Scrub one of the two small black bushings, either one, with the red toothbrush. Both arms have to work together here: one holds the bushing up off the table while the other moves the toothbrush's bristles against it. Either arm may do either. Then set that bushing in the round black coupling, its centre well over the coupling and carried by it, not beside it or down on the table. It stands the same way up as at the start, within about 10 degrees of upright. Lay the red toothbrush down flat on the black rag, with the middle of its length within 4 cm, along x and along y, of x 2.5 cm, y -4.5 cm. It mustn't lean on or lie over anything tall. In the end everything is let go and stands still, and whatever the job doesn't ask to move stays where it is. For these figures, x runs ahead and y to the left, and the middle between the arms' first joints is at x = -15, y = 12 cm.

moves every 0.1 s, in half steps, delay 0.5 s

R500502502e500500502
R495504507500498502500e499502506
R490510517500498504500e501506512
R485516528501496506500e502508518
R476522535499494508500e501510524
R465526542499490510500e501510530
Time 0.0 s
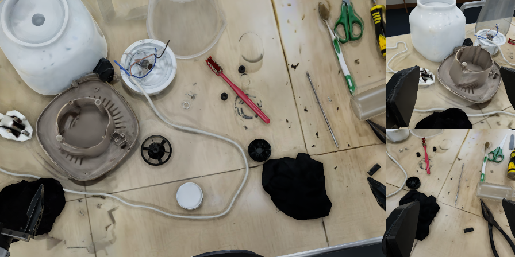C579 R572695277456557569585502552080e582691211 L434699271523526594597494477080e454709205

R456532547499488510500e502510536
R450536551497488510500e499512540
R441540554495488507500e499510544
R434542553495488506500e498508548
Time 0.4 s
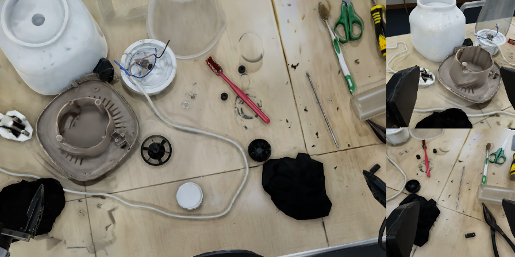C579 R571698281453555569585505553080e582693214 L434699271523526594597494477080e454709205

R428548550494486503500e496508548
R422550545492486501500e494508550
R423552541492486499500e494504550
R422554533490488497500e492502547
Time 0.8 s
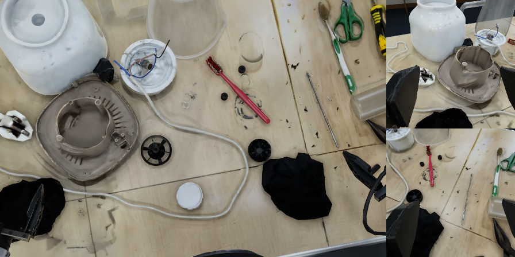C579 R564703289448553567582510556080e582695219 L434699271523526594597494477080e454709205

R424554527493488493500e492500547
R429552522493488489500e491498545
R436552517493490487500e491496543
R444548514496492485500e491496541
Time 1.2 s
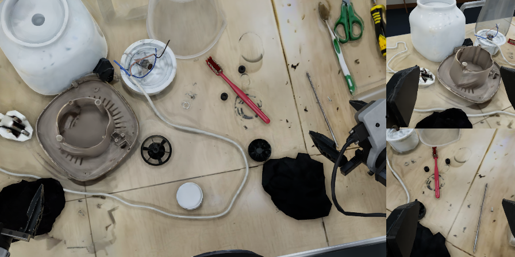C579 R553712299443555561578514561080e581697228 L434699271523526594597494477080e454709205

R453544509496492483500e492494537
R461538508498492484500e492494533
R467532504500494486500e493494529
R475524503501496488500e493494521
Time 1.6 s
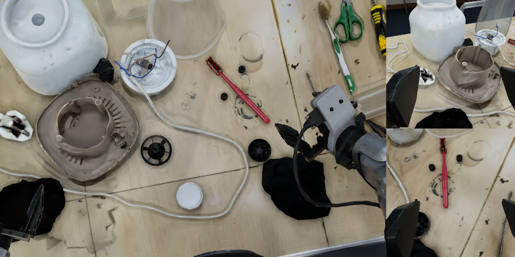C579 R540723304443562554575513564080e579697237 L434699271523526594597494477080e454709205

R481512504503496492500e496494518
R487502507502496496500e496496514
R491494507e499496510
R491488507
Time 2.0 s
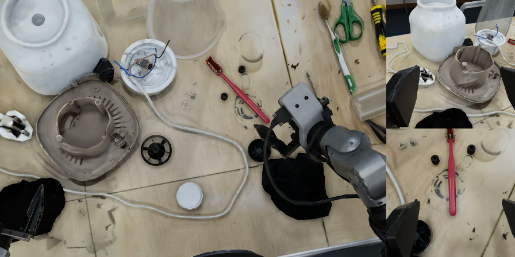C579 R534732305449570550574507567080e578696243 L434699271523526594597494477080e454709205

R491486507
R493484509
R493484509
R493488505
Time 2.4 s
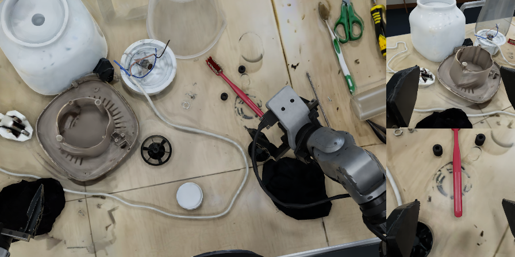C579 R532735305451573549574504567080e577696245 L434699271523526594597494477080e454709205

R496492504
R498494502
R500496502
hold
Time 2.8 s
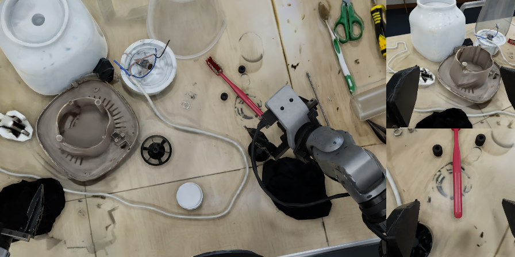C579 R532735305451572549574504568080e577696245 L434699271523526594597494477080e454709205

hold
hold
hold
R497510506500500498460
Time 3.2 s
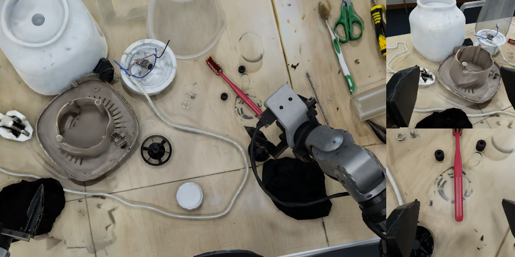C579 R531734306450571549573504568080e577696245 L434699271523526594597494477080e454709205

R493522509500500498460
R493522507500500498460
R495528506498500498477
R493526505500500500489
R491530505
R493528505
R496528502
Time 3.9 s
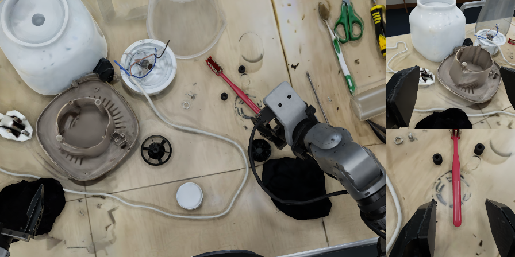C579 R531734307450571550573503568040e577696246 L434699271523526594597494477080e454709205

R496522502
R496518500
R496514498
R496510498
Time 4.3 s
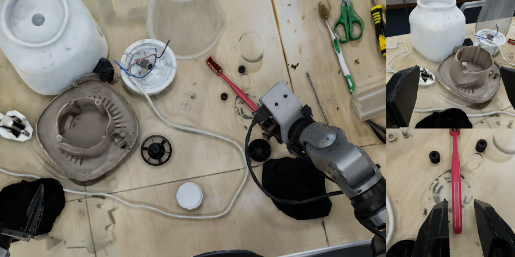C579 R530738308450570551574504567024e575697246 L434699271523526594597494477080e454709205

R494506495
R496506496498500498482
R496506496498500498482
R494506495498498498491
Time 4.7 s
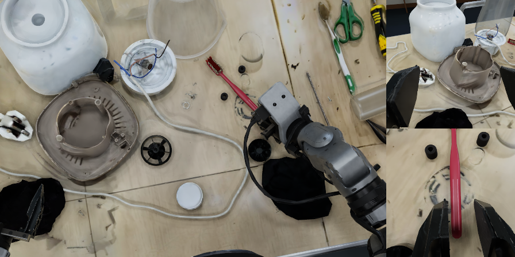C579 R530741309451571551574503567024e574698247 L434699271523526594597494477080e454709205

R496504496
R498504496
R500504496
R500504496
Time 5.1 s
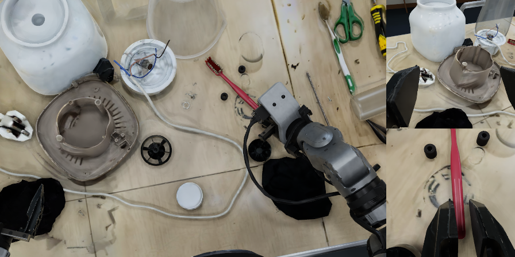C579 R530742309451571551574503567012e574698247 L434699271523526594597494477080e454709205

R500504496
R502488496
R507470495
R529454493509496491490
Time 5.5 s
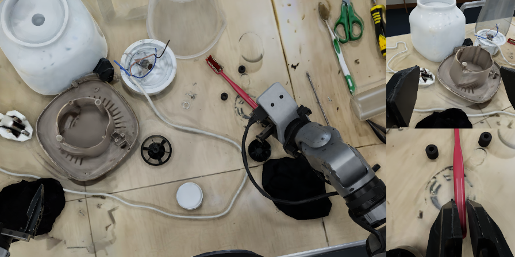C579 R529742309451571551574503567010e574698247 L434699271523526594597494477080e454709205

R549444496524494487490
R561440493530490481491
R557436495534486482491
R560430501537486480491
R561434499535486480491
R560430501537486480491
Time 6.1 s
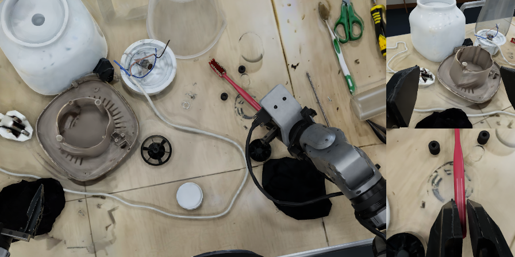C579 R533738307453573550572499569010e577696245 L434699271523526594597494477080e454709205

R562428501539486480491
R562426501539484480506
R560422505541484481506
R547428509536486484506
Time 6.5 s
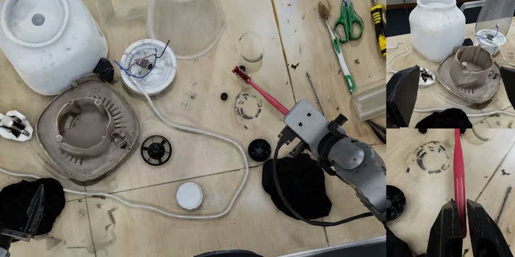C579 R544731303459571557565479573009e586688238 L434699271523526594597494477080e454709205

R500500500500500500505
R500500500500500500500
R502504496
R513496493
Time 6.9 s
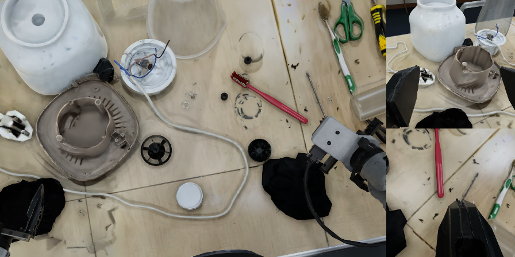C579 R558722299464566565554458573001e591678229 L434699271523526594597494477080e454709205

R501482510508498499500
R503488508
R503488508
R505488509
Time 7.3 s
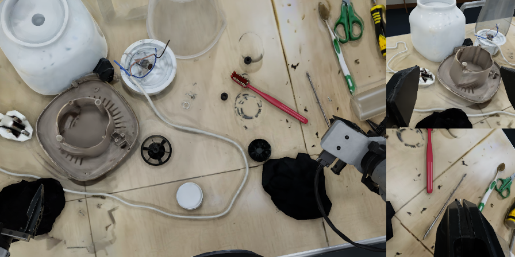C579 R559722297464567565552456573001e592675226 L434699271523526594597494477080e454709205

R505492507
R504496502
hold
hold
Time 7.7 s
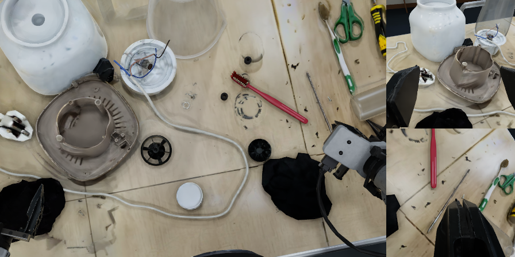C579 R559721298463565566552455573001e592675225 L434699271523526594597494477080e454709205

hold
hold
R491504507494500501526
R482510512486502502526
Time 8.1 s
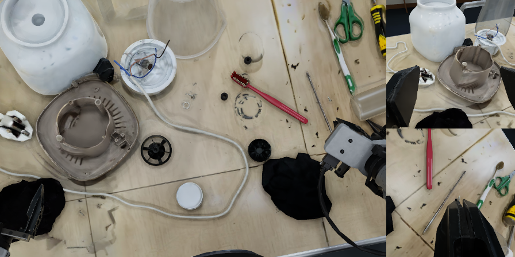C579 R559720299464564567552454572001e592674225 L434699271523526594597494477080e454709205

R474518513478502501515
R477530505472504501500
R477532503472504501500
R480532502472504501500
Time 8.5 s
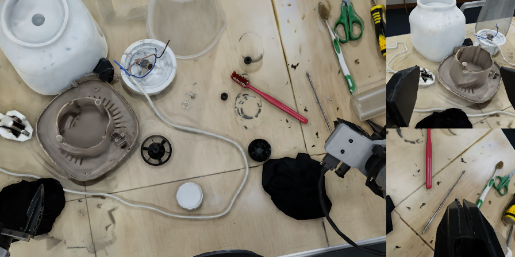C579 R559719300464564568551453572013e592674227 L434699271523526594597494477080e454709205

R478532501474504501500
R477530503474502501500
R477530503474502501500
R477528505474502501500
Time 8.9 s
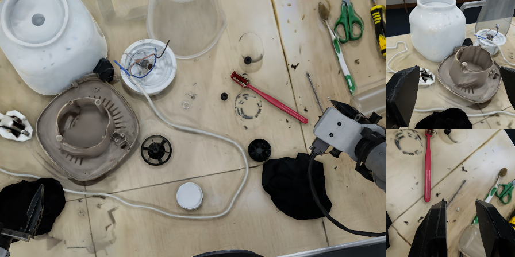C579 R555719304464568563551458575027e591676233 L434699271523526594597494477080e454709205

R477530505472504501500
R477526505474502501500
R477524503476502501500
R481522504478502499500
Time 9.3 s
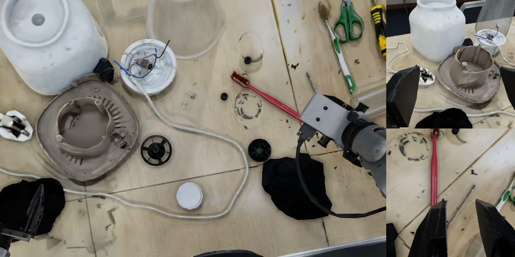C579 R551722306464575555552467579027e589678241 L434699271523526594597494477080e454709205

R481518504482502500500
R483514506484500500500
R486512502486500500500
R485510504488500501500
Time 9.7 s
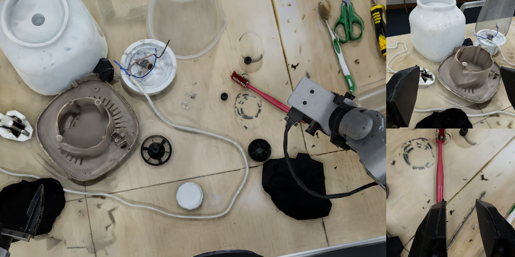C579 R546725309464581546553478582027e585680249 L434699271523526594597494477080e454709205

R487510505490500499500
R485508506490500499500
R487506507492500499500
R489506505492500499500
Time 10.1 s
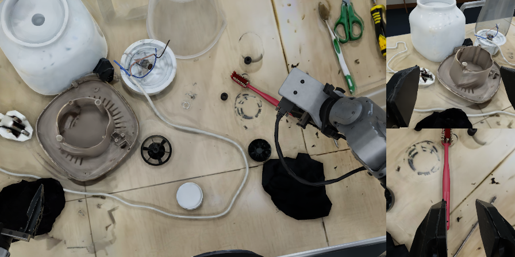C579 R543728310463585538554487583027e582681254 L434699271523526594597494477080e454709205

R489504505494500499500
R487502507494500499500
R487502507494498501500
R487502507494498501500
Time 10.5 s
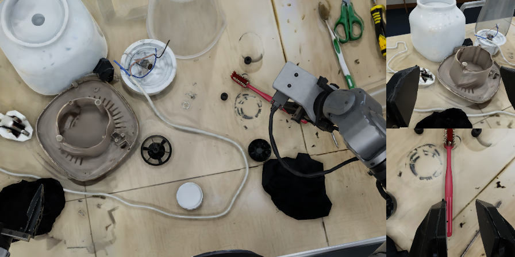C579 R541729311463587533555491583027e579681257 L434699271523526594597494477080e454709205

R487502505494498499500
R485502506494498499500
R485502506494498499500
R487504507494500499500
